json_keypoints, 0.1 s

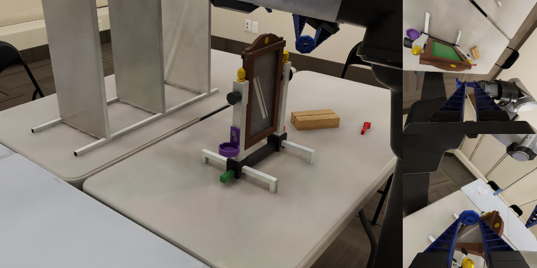R 300 -67 351, -29 86 -43, 66 50 56, 45. L 388 -27 430, -1 -50 -87, 43 -78 45, 20. Camera -206 912 640, 58 -68 -45, -76 -65 0
{"right": {"points": [334.4, -169.5, 402.2, 278.7, -83.0, 332.4, 321.5, -50.4, 368.9]}, "left": {"points": [389.5, 33.1, 533.5, 397.0, -42.8, 438.6, 379.7, -11.1, 420.5]}}

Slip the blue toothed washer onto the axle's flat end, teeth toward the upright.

{"right": {"points": [346.4, -215.1, 409.2, 321.8, -108.8, 358.3, 335.5, -101.5, 370.9]}, "left": {"points": [389.6, 32.9, 533.5, 397.2, -43.0, 438.7, 379.8, -11.2, 420.5]}}
